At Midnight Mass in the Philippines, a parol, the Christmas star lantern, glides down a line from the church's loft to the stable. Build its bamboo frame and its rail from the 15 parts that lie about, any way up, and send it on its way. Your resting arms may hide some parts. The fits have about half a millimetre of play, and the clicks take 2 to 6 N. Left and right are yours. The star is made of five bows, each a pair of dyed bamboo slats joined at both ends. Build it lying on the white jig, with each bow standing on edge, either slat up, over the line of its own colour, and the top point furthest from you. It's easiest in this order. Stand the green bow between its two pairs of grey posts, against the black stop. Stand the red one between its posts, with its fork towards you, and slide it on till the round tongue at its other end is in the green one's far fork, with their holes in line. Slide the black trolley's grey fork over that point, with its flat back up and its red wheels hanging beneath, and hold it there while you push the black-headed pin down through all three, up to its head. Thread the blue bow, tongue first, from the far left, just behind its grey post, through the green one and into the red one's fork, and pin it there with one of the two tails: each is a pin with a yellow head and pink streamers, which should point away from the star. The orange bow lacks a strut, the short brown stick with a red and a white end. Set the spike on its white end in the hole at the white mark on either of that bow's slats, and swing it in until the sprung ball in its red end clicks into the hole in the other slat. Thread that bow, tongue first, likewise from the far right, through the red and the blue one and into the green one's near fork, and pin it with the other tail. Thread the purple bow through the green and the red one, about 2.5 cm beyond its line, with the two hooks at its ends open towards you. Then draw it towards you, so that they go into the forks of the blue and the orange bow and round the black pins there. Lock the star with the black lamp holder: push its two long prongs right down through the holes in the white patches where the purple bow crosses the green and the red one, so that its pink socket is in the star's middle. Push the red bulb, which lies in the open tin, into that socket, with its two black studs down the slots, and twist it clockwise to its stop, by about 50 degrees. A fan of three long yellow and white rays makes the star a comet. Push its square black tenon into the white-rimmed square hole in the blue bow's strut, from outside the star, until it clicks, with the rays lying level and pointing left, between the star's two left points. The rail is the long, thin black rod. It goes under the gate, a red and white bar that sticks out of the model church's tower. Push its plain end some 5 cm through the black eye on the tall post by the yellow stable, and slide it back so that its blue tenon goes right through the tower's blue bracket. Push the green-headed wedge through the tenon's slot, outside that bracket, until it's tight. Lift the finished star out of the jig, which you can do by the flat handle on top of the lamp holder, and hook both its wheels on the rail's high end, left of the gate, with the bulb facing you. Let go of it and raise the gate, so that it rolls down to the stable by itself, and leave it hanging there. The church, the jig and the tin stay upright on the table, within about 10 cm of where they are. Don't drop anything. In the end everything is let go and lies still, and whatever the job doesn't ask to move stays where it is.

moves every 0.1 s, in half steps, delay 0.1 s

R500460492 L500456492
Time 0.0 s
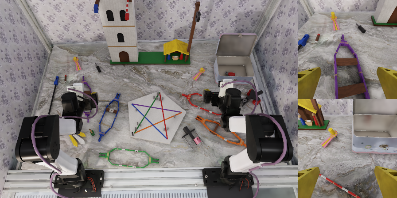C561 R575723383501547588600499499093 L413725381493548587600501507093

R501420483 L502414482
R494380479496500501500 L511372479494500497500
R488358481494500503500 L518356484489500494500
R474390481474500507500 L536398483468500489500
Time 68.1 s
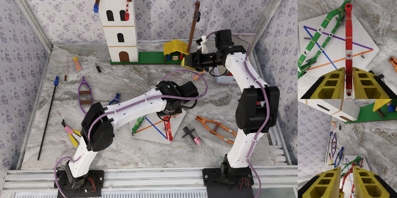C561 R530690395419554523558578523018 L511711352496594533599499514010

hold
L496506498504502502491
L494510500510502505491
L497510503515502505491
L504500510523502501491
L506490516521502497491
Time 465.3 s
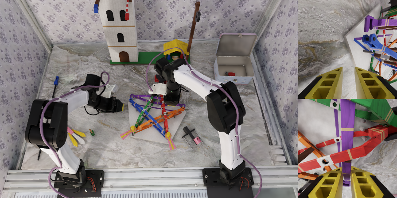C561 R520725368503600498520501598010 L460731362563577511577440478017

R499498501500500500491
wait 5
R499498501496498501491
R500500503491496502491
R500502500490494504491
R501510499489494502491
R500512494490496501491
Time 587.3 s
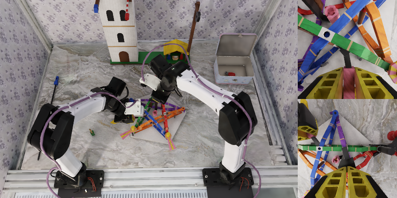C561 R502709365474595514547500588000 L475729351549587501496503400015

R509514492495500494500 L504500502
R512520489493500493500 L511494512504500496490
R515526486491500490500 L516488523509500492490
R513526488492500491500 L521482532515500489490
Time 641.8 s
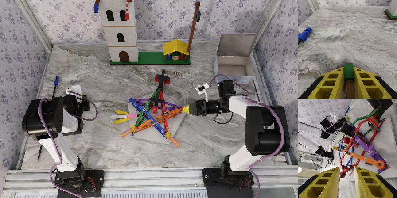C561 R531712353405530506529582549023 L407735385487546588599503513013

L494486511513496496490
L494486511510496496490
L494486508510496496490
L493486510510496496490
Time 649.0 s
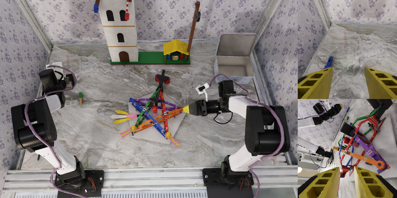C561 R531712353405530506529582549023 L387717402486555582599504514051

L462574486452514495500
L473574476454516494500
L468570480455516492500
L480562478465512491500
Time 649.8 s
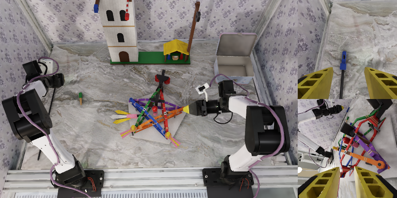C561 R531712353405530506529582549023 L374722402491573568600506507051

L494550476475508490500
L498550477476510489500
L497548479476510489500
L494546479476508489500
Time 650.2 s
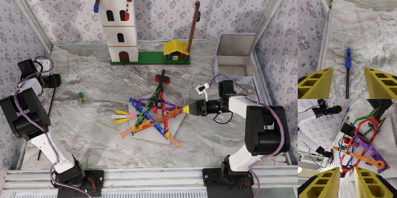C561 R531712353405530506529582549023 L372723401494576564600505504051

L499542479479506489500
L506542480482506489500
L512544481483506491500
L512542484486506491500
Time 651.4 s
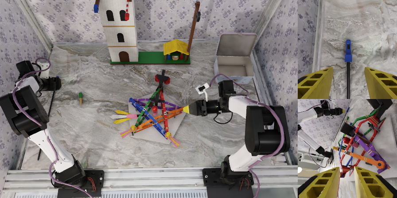C561 R531712353405530506529582549023 L371728399499582557600500501051

L495522521503500503500
L495526527
L495524529
L492512532508500506500
L490504536510498507500
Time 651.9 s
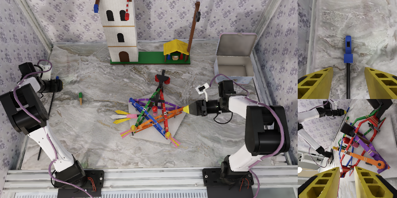C561 R531712353405530506529582549023 L371735399501584554600498501051

L492500532510498507500
L494502532508498506500
L497504530507500505500
L499506531507500505500
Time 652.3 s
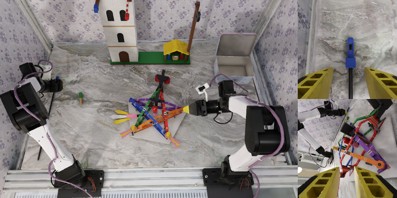C561 R531712353405530506529582549023 L370736401500584555600499501051

L503508530507500505500
L503504527507500505500
L503502524507500505500
L503502521506500503500
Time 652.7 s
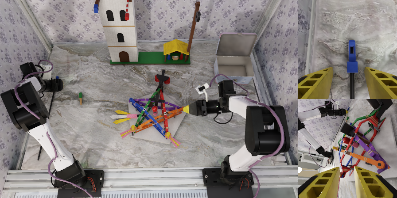C561 R531712353405530506529582549023 L370737402500583555600499501051

L505502520506500503500
L506502519506500503500
L506502519
L505502514
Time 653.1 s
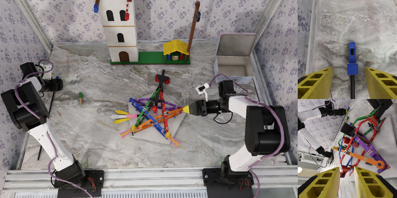C561 R531712353405530506529582549023 L370737403500582557600500500051

L502500509
hold
hold
hold
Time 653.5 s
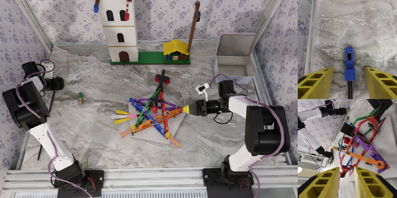C561 R531712353405530506529582549023 L371737405500582558600500500051

hold
L499502499499498501460
L497502497499498501460
L499502499499498501467
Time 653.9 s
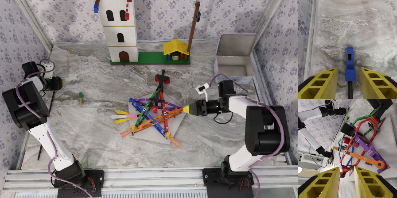C561 R531712353405530506529582549023 L371737405499582558600500501016

L499502499499500501485
L500502497499500501485
L500502497500500500485
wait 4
L503466497
L506428500
L529392511504490496490
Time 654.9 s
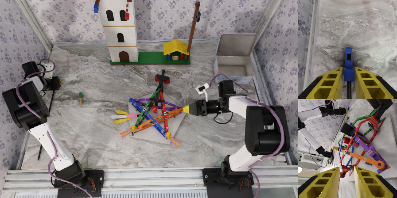C561 R531712353405530506529582549023 L370737405499582557600501501015

L551356523512482492490
L547366525514484495490
L526398517513488496490
L501440501506490497490
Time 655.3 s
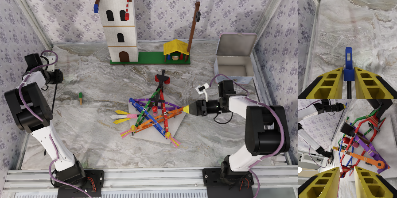C561 R531712353405530506529582549023 L379723409499579562600498505015

L493464493500492497490
L490466493
L490464493
L492462497
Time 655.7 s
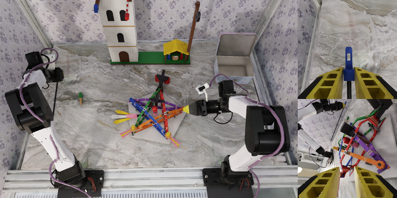C561 R531712353405530506529582549023 L379724408498580560600497508015

L493464501
L493472501
L494488500
hold
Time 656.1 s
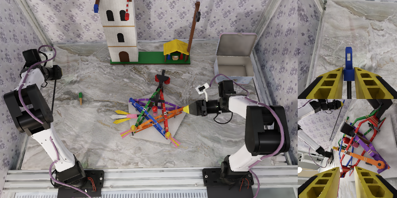C561 R531712353405530506529582549023 L378718408497579562600497508015

L499508499
L500506500
L501506501
L500506500
L500506500
L501506501
L500506500
L500506500
L500506500
R478476517505494487526 L525472515507492496490
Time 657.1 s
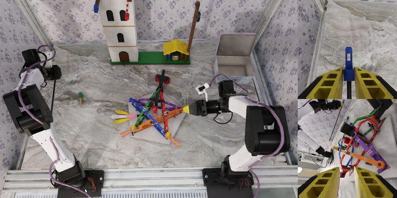C561 R531712353405530506529582549023 L378718408497579561600497509015

R456454538507486475526 L547436530515484489490
R433430551510484464514 L565404538523478484490
R419424548509484459500 L586372546533476480490
R426454532496492460500 L579364542536476480490
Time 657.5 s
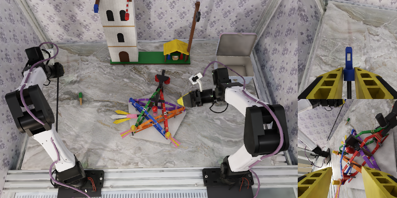C561 R521700361408540503533571562049 L385712411497576565598490516015

R435478530490498463500 L566372537533476480490
R444498530486502464500 L552388533531476480490
R441502530489504467500 L553396528531478480490
R435496530494504470500 L557396524531480477490
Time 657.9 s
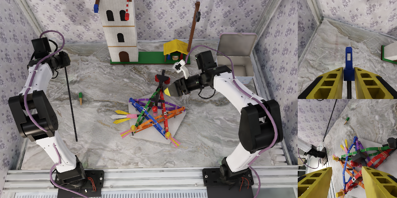C561 R510695367415553499540565564049 L395698414497569572594478525015

R435490527497504473500 L557394521532482479490
R430488524500506476500 L560398521534482477490
R428488522500508476500 L563406521535482476490
R428490520501508477500 L563414518535484476490
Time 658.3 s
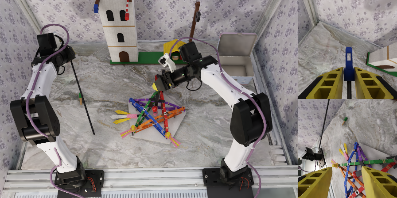C561 R498691370421561499545560566049 L404688416498562578589466529015

R427488518502508479500 L567432517534484475490
R426488514504510480500 L569454513532484473490
R429488511505510482500 L566468513529484473490
R454496509503510486500 L575472510531484469490
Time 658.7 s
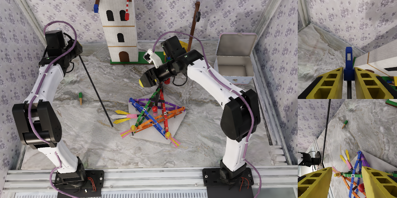C561 R485687372425566502549554569049 L415683417500554584582452531015

R481504509500510489500 L580466508535484465490
R500512508498510491500 L559462505534488472490
R501510510498508491500 L557456502534488472490
R500508508499508493500 L548454502534488472490
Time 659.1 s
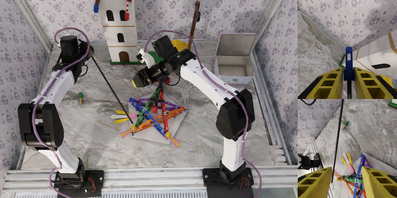C561 R482687372426568503551552568049 L425685417502548588573439531015

R500506508500506494500 L551456496531490472490
R498504507500504497500 L543460499528492477490
R500500506 L534460499525494480490
R497500503 L528462496523494481490
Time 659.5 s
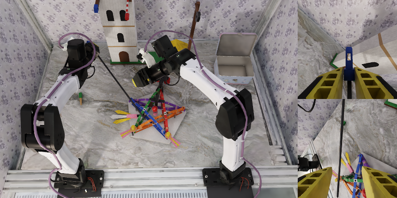C561 R482688373428569505554551567049 L431684416504541591565430529016

L530464494522494483490
L531464493520496484490
L527466494520496487490
L526468493520496487490
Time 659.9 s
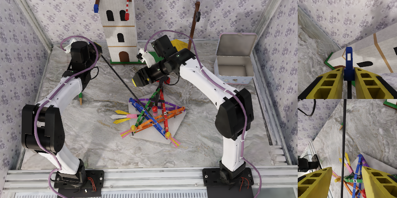C561 R482688373428569505554551567049 L435683416505537593559424527016

L524468491520496487490
L523468492519498488490
L517466495516498491490
L513466496516498494490
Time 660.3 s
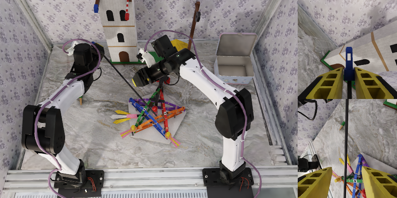C561 R482688373428569505554551567049 L437683415505535594556421526016

L510470496514498495490
L510470496514500498490
L510472496514500498490
L510472496514500498490
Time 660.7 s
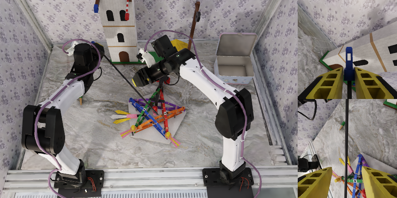C561 R482688373428569505554551567049 L437682415505534594555420526016

L509476498511500498490
L506480500509500498490
L501490501
hold
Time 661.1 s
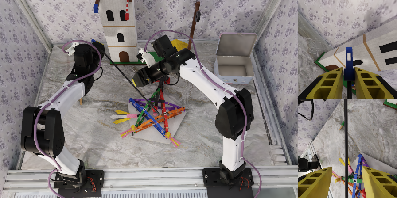C561 R482688373428569505554551567049 L438679415505528596554418521016

L500504500
L501506499
L501506499
L501504499
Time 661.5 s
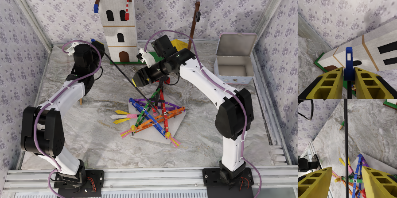C561 R482688373428569505554551567049 L438679415505528596554418521016

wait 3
R486510505503500500500
R473518509
R470520511504502502500
R466520510507502502500
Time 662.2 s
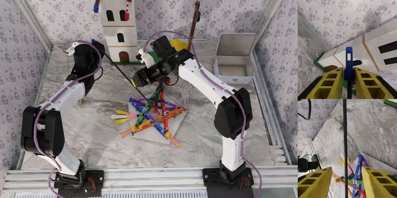C561 R480691373429570503554552566049 L438679415505528596554418521016

R471512510507502502500
R476514509507502502500
R483516511506504500500
R486516508
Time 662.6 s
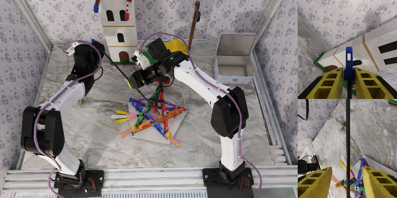C561 R476692374428569504553552567049 L438679415505528596554418521016

R486518505504502499500
R486524502
R487530501
R489526502
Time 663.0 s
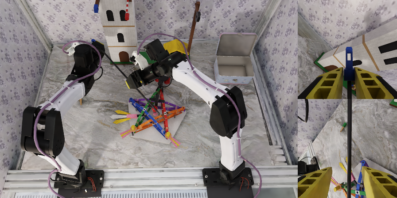C561 R474693374427568504552552568049 L438679415505528596554418521016

R494522503
R497520503
R500520503
R499520501
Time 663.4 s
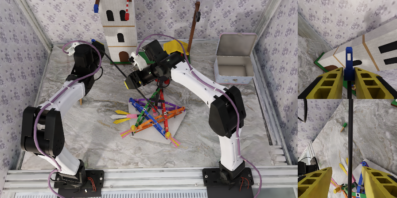C561 R474693374427568505552552568049 L438679415505528596554418521016

R499520501
R500516500
R500508503
R500504503
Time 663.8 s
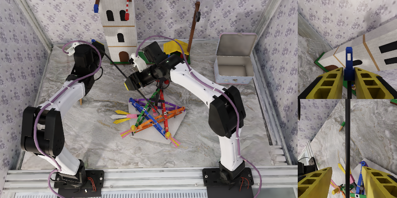C561 R474695374428569505554551567049 L438679415505529596554418521016

hold
hold
hold
hold
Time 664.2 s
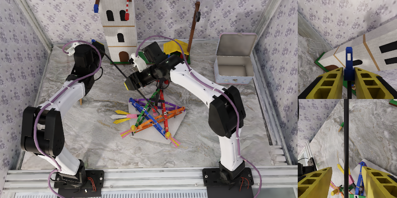C561 R473695374428569506554550568049 L438679415505529596554418521016

R501500499497498500460
R501500499499498499460
R501500499499498499470
R501498499499500499491
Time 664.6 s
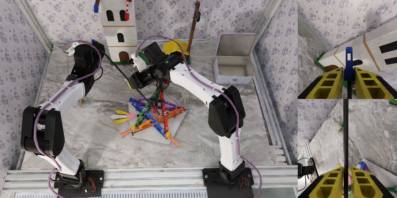C561 R473696374428569506554550568006 L438679414505529596554419522016

R503498500499500499495
R503498500499500499495
R503498500499500499495
hold
hold
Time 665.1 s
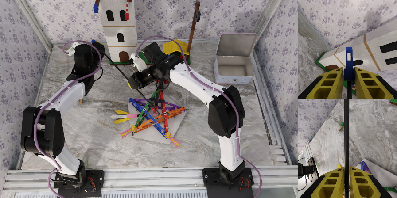C561 R473696374428569505554550567006 L438680414505529595554419522016

L501496501
hold
hold
L500496503
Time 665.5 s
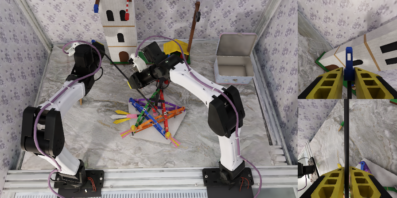C561 R473696374428570505554550567006 L438680414505529595553418522016

hold
hold
L500496503
L499496501
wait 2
L499496501
L499496501501500501515
L499496501501500501515
L499496501501500501514
hold
R499496501
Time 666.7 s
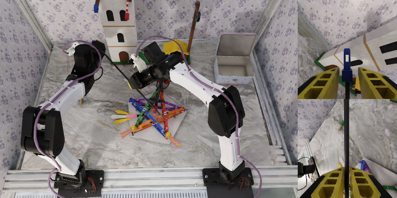C561 R474696373429570505554551567006 L438679415505529596553418522030

R497496503
R499496501
R499496501
R499496501 L498496483
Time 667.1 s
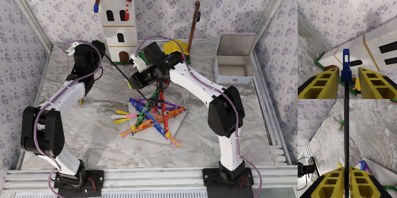C561 R474696373429570505554551567006 L438679415505529596554419522030

R499496501 L498492469
R499496501 L497490459
L499504463
L501514466494500500500
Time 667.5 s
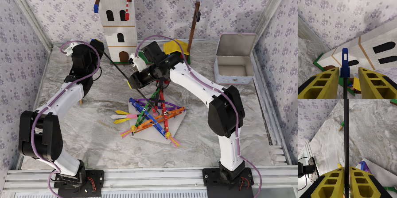C561 R473695374428569505553550568006 L438674411505525597554418519030

L503522468492500500500
R501504499 L503532468490502501500
R501504499 L503540468487500501500
L504544469486500502500
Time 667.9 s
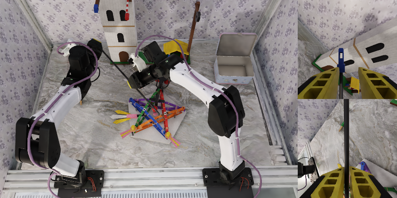C561 R473695374428569505553550568006 L437671408505522597553417516030

L504544469484500501500
L503544470484500501500
L502548476483500502500
L502556479483500502500
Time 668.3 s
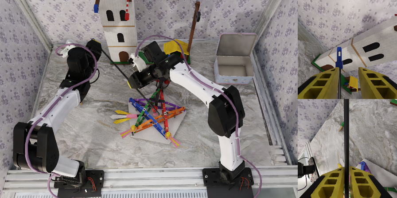C561 R473695374428569505554550568006 L437668406506520598553416514030

L504560483480500502500
L504562483480500502500
L503556486483500502500
L503554486483500502500
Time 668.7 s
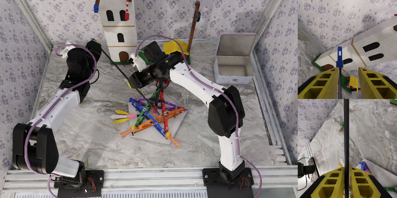C561 R473695374428569505554550568006 L437670406506522597553417515030

L502548487483500502500
L500532492487498501500
L499516496
L499506499
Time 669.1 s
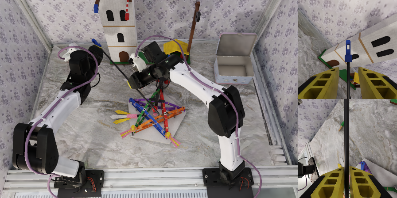C561 R473695374428570505554550568006 L438676404506529596554419521030

hold
L496498501
hold
hold
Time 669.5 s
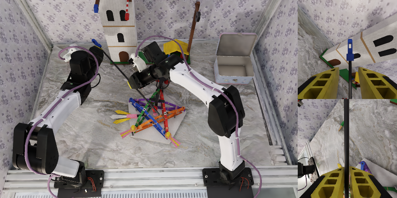C561 R473696374428570505554550568006 L438676404505530595554419522030

hold
hold
L490498501494506514516
L482496501486510526516
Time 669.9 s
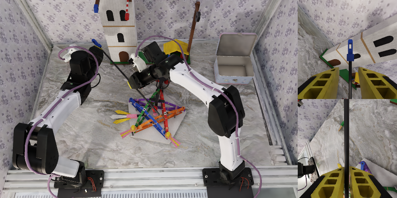C561 R473696374428570505554550568006 L438676404505530595554419523037

L473496497477516537509
L470486497474522543500
L469500496470526544500
L472524493463528545500
